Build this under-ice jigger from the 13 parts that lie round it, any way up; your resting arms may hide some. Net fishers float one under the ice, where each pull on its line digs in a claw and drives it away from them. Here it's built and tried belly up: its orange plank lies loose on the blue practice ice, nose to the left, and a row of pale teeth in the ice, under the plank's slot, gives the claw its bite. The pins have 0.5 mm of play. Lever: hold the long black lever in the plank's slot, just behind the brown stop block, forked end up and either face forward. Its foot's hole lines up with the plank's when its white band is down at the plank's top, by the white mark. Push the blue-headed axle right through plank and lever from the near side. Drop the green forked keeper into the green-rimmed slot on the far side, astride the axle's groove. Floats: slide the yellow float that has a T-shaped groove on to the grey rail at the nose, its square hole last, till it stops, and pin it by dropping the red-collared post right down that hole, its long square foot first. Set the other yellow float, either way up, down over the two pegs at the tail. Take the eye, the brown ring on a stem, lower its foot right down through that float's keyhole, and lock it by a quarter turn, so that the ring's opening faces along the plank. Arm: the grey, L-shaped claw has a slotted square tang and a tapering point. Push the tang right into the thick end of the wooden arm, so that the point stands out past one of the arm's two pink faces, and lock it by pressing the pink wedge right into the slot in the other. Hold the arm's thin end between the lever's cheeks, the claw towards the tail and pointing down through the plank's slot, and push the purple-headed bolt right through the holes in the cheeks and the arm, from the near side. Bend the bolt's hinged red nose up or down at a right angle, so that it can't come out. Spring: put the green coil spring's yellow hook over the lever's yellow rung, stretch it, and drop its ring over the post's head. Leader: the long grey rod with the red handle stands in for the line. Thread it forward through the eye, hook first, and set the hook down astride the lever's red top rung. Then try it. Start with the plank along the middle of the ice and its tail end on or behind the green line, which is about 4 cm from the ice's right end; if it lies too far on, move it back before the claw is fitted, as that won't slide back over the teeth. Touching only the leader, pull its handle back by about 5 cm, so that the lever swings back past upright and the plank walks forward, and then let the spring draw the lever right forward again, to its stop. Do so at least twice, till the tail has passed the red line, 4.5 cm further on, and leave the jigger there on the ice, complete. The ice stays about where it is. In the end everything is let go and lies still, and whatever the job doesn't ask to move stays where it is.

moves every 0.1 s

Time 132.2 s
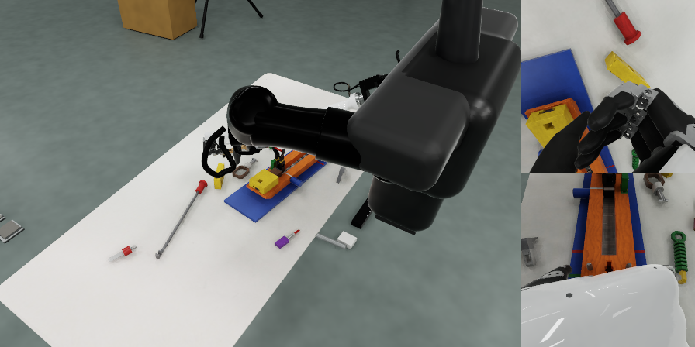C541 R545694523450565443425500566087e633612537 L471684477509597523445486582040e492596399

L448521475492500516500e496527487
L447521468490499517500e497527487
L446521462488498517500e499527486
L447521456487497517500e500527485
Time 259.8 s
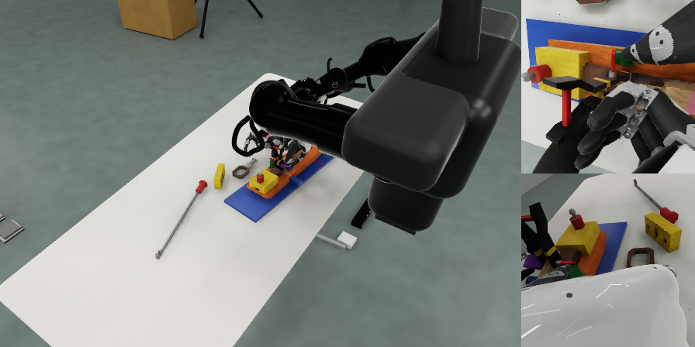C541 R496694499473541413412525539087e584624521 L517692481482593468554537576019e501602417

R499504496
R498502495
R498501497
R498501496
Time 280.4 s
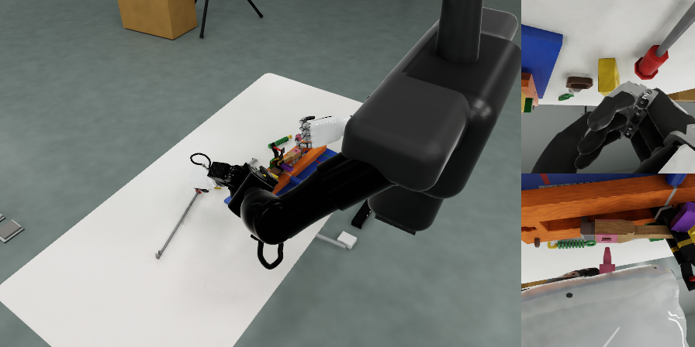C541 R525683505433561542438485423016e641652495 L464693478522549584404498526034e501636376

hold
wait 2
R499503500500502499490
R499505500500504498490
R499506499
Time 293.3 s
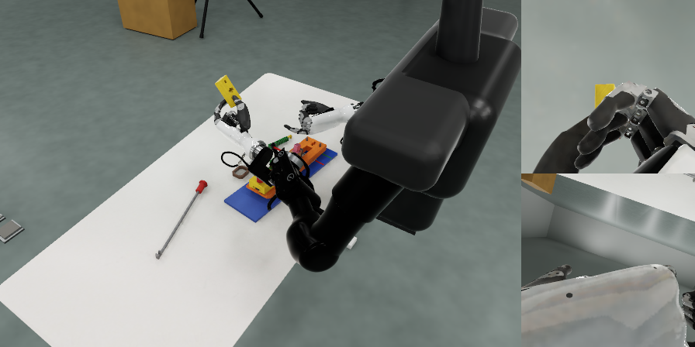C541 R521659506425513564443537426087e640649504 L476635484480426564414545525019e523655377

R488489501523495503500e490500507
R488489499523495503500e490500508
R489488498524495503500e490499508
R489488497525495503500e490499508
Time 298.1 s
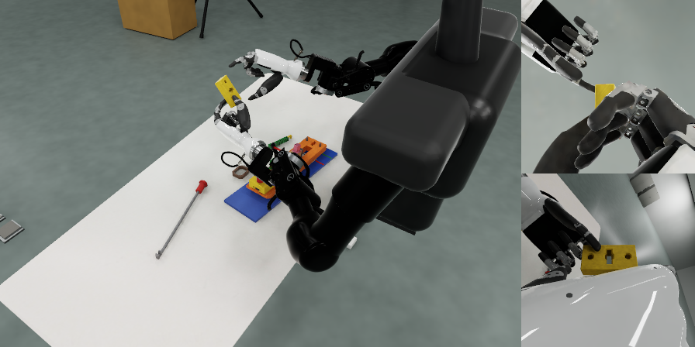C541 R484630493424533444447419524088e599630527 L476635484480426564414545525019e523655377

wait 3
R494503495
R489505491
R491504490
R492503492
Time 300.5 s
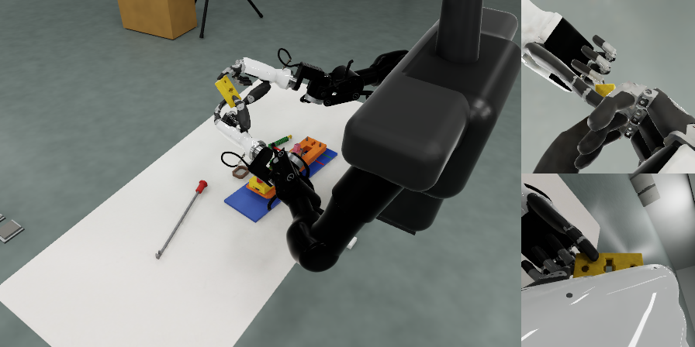C541 R476634487424533444447418524074e592633520 L476635484479426564414545525019e523655377

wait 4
L500500500500500500524
L500500500500500500524
L500500500500500500513
L500500500500500500505
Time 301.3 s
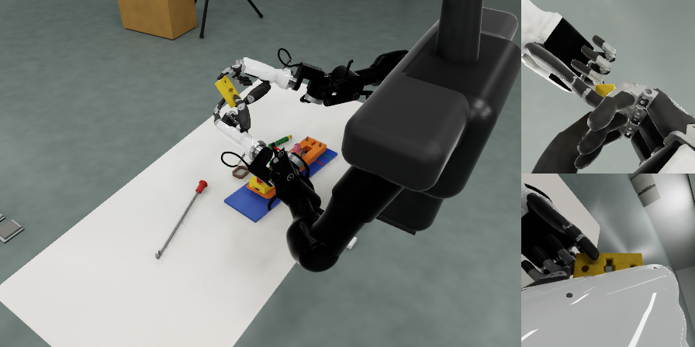C541 R476634487424533444447418524074e592633520 L476635484479426564414545525031e523655377

hold
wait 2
L501503495
L501506491
L500508489
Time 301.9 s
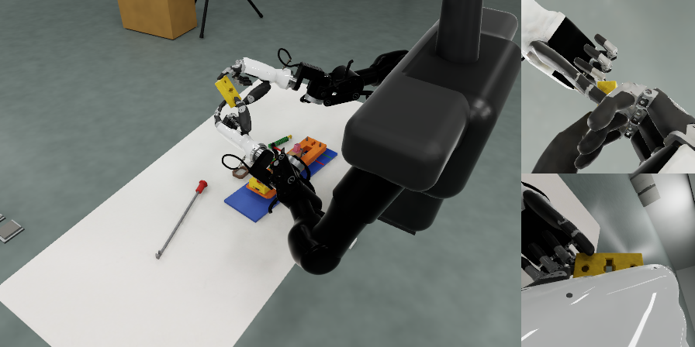C541 R476634487424533444447418524074e592633520 L477637482480425563414545525031e524655375

L499507490
L499506491
L499506492
L499505493
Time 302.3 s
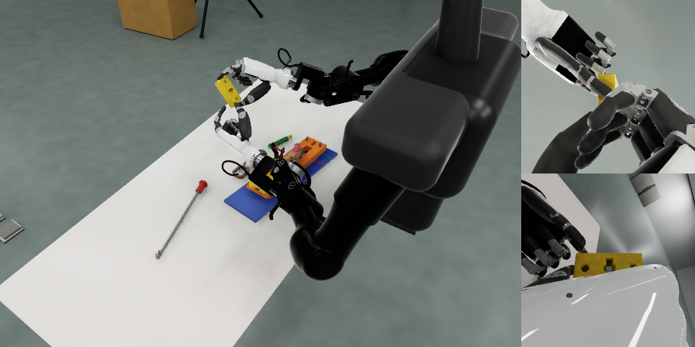C541 R476634487424533444447418524074e592633520 L477639479480426564414545525031e525656372

L499504494
L500504494
L500504494
L499504494
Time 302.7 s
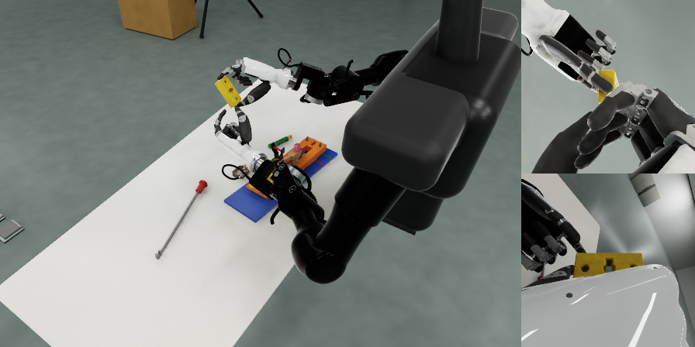C541 R476634487424533444447418524074e592633520 L477640477480426564414545525031e525656371

L499503495
L499503495
L499503495
L499503495
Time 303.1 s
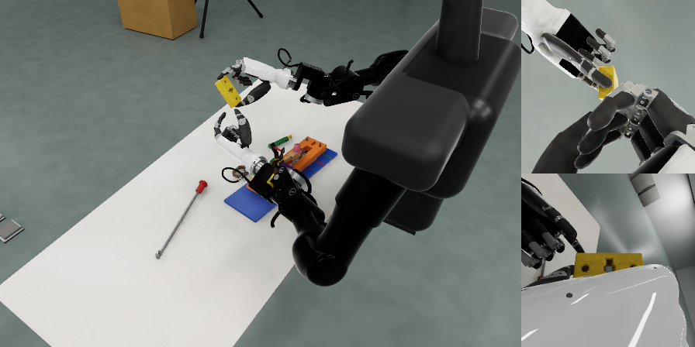C541 R476634487424533444447418524074e592633520 L477641476480426564414545525031e526656369

L500503496
L500503496
L499503496
L499502496
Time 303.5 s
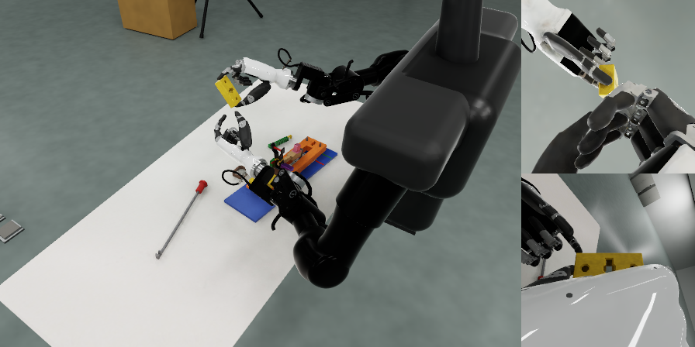C541 R476634487424533444447418524074e592633520 L477642475480426564414545525031e526656368

L499503495
L500503495
L499503496
L499501497
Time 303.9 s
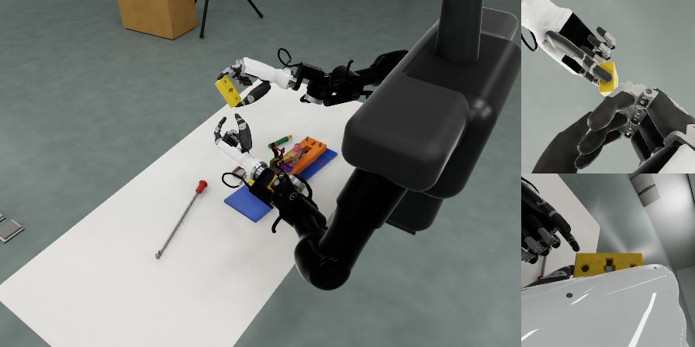C541 R476634487424533444447418524074e592633520 L477643473480426564414545525031e526655367

L499501498
hold
hold
R504508508499501498490e505501502
R515531528495505490490e520504508
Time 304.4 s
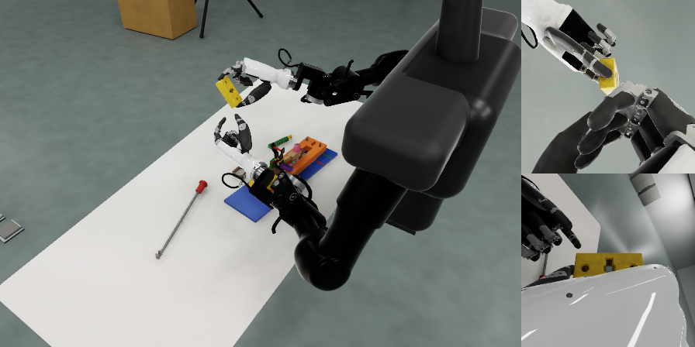C541 R477636490424534444445421526074e595634521 L477643473480426564414545525031e526655367

R534560552490510480490e541506514
R556581567487513472490e559504518
R579592567485513467490e570498517
R597591556484512465490e575490513
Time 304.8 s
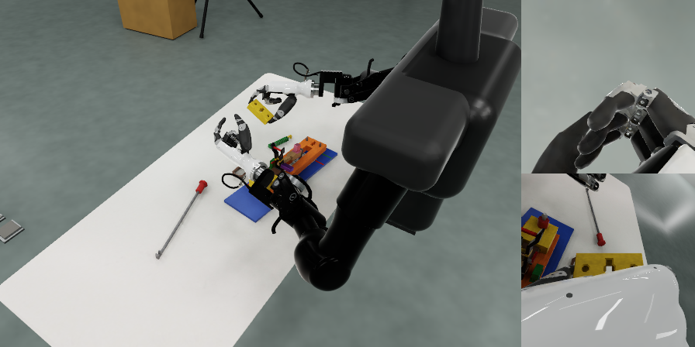C541 R502668513433552447425456550074e617634527 L477643473480426564414545525031e526655367

R605581539485511466490e571483508
R600563523486508470490e560477504
R583544510489505476490e545477502
R553524504494503485490e527484501
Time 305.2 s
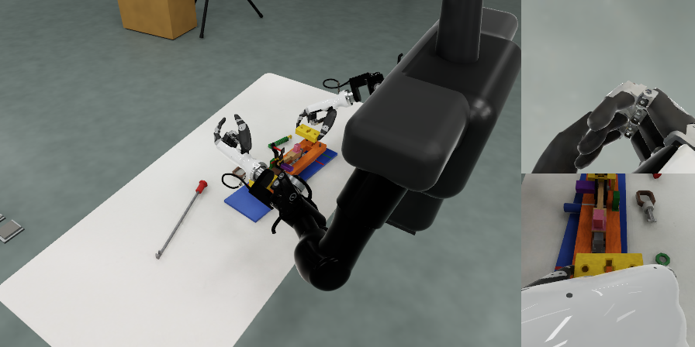C541 R537691522451565442422496562074e638627529 L477643473479426564414545525031e526655367

R522509501498501494490e511493500
R505501500
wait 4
R500503499
R499506499
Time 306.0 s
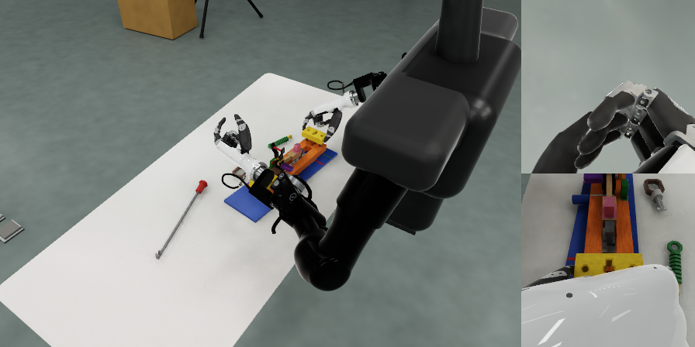C541 R540693522452566442422499563074e641626529 L477643473479426564414545525031e526655367

R499507499
R499506499
R499505500
R500505500
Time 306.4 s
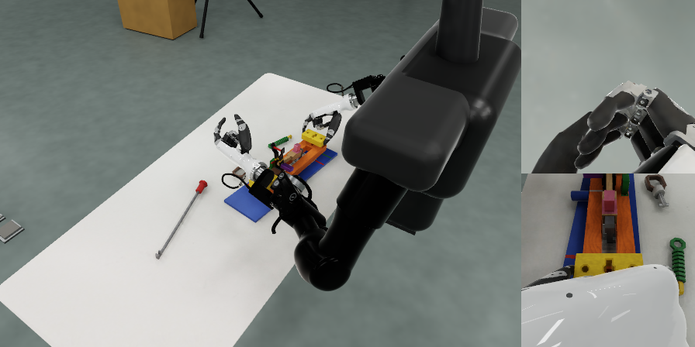C541 R540695522453566442422499563074e640627528 L477643473479426564414545525031e526655367

R500505500
R500506500
R501508500
R501508500
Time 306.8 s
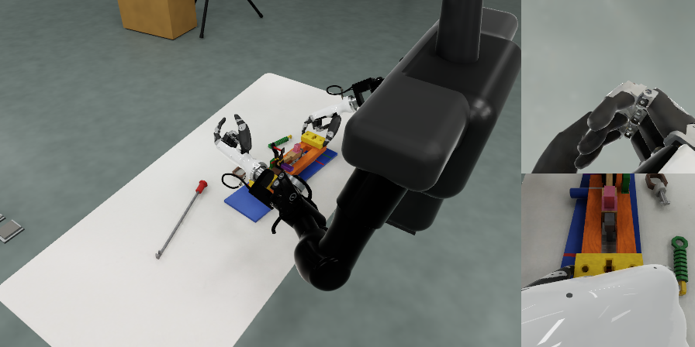C541 R540697522452566442422499563074e639628528 L477643473479426564414545525031e526655367

R501506500
R501503500
hold
hold
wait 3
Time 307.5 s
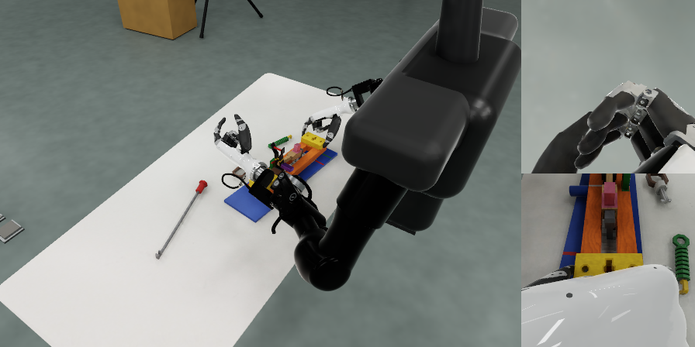C541 R540698521452566442422499563074e639629528 L477643473479426564414545525031e526655367

R500501500500500500524
R500501500500500500524
R500501500500500500520
R499500500500500500506
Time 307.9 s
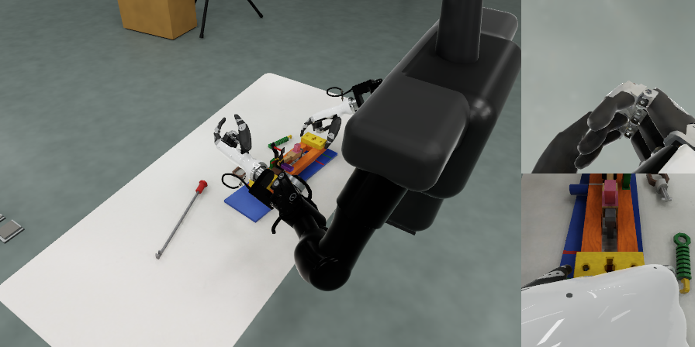C541 R540698522452566442422499563087e639629528 L477643473479426564414545525032e526655367

hold
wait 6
L503500505498502502500e496498501
L511500517495507506500e487495504
L522502532490513512500e476489510
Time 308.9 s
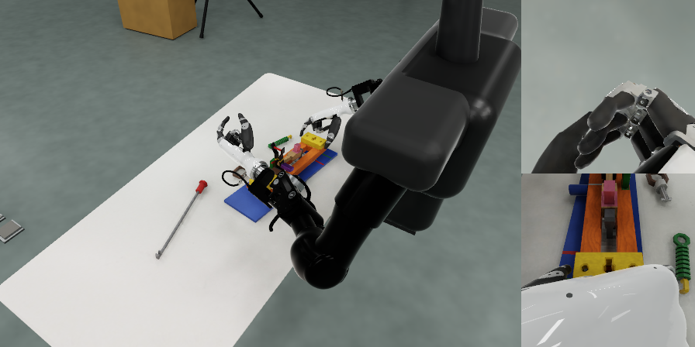C541 R540698522452566442422499563087e639629528 L481645478488429569414542529032e523653368

L527504540485517518500e466483514
L526510541481519523500e460476517
L519517536478519528500e457468519
L506523527476517531500e457462519
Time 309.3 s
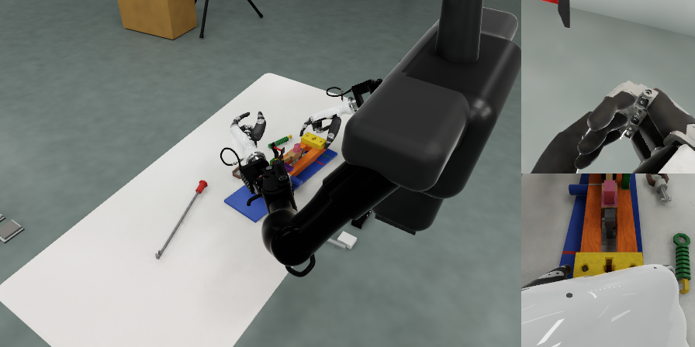C541 R540698522452566442422499563087e639629528 L492654493530456585413525543032e508644374

L488525516475513533500e461457517
L470523506475508534500e466455515
L457516499477504532500e472456512
L452507494481502527500e479460509
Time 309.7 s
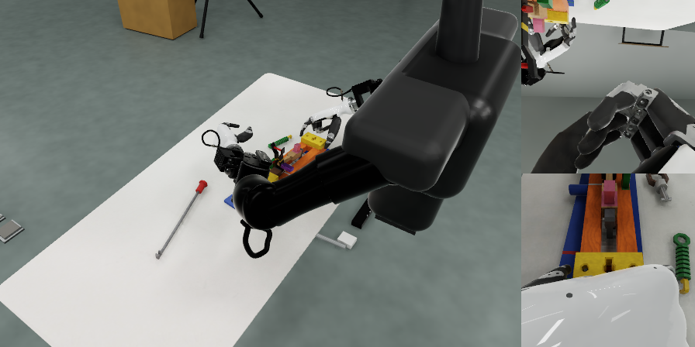C541 R540698522452566442422499563087e639629528 L482666494549506587413503549032e496628379

L456500492486500521500e486468506
L470496495492499514500e492480503
L487495499497500506500e497491502
L497498500
